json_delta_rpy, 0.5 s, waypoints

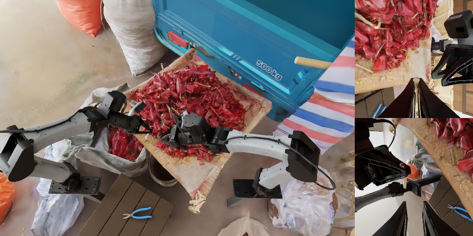R 148 20 666, 15 86 -49, -7 -49 -87, 22. L 188 80 652, -10 -86 -50, -31 -45 84, 7. Camera -193 -25 1428, 50 -1 -87, 2 -100 3

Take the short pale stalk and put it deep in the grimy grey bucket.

{"right": {"position": {"x": 34.0, "y": -74.4, "z": -7.7}, "rotation": {"roll": -31.0, "pitch": -10.1, "yaw": 7.5}}, "left": {"position": {"x": -81.5, "y": 35.4, "z": -92.3}, "rotation": {"roll": 8.2, "pitch": -28.0, "yaw": 20.2}, "grip": 0.05}}
